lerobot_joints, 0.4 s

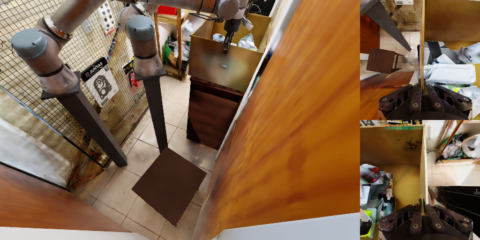R joints 10 -38 55 -102 -85 54, 295 -963 252, 7 9 -99, 73 -68 -1, 7. L joints -12 -31 41 -100 -90 31, -48 -644 256, 0 0 -100, 73 -68 0, 7. Camera -752 -154 746, 55 -18 -81, -30 -95 0
{"right_j1.pos": 10.5, "right_j2.pos": -38.5, "right_j3.pos": 55.2, "right_j4.pos": -102.5, "right_j5.pos": -84.7, "right_j6.pos": 53.6, "right_grip.pos": 7, "left_j1.pos": -12.0, "left_j2.pos": -30.8, "left_j3.pos": 40.8, "left_j4.pos": -99.6, "left_j5.pos": -89.5, "left_j6.pos": 31.4, "left_grip.pos": 8}

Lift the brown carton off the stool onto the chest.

{"right_j1.pos": 10.5, "right_j2.pos": -37.9, "right_j3.pos": 54.7, "right_j4.pos": -102.7, "right_j5.pos": -84.7, "right_j6.pos": 53.6, "right_grip.pos": 0, "left_j1.pos": -11.9, "left_j2.pos": -30.4, "left_j3.pos": 40.9, "left_j4.pos": -100.1, "left_j5.pos": -89.5, "left_j6.pos": 31.7, "left_grip.pos": 0}
